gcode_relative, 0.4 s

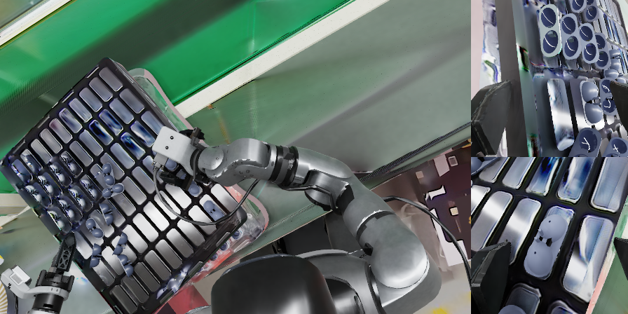R 303 172 131, 41 67 -61, 76 -63 -18, 80. L 198 431 146, 84 -22 -50, 20 -72 66, 80. Camera 137 -50 864, 16 13 -98, -31 -94 -18

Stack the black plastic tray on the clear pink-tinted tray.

T1 G91 G1 X-0.4 Y1.7 Z-8.8 A-0.1 B0.0 C0.2 S79.8
T2 G91 G1 X-1.9 Y1.7 Z-9.3 A-0.1 B-0.1 C0.2 S79.8
